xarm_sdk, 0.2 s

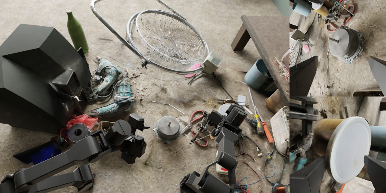R 330 -430 113, 68 -40 -62, 52 -33 79, 52. L 164 -19 219, 45 -68 -58, -70 14 -70, 69. Camera -85 -18 898, 54 2 -84, 7 -100 3
right.set_servo_cartesian([330.2, -429.6, 113.2, 128.0, -0.6, 58.7])
right.set_gripper_position(512)
left.set_servo_cartesian([163.7, -19.1, 218.8, -129.4, -24.4, -128.1])
left.set_gripper_position(682)

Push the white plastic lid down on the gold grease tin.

right.set_servo_cartesian([326.6, -427.7, 113.1, 127.9, -0.6, 58.8])
right.set_gripper_position(516)
left.set_servo_cartesian([163.7, -19.1, 218.9, -129.2, -24.4, -128.3])
left.set_gripper_position(692)
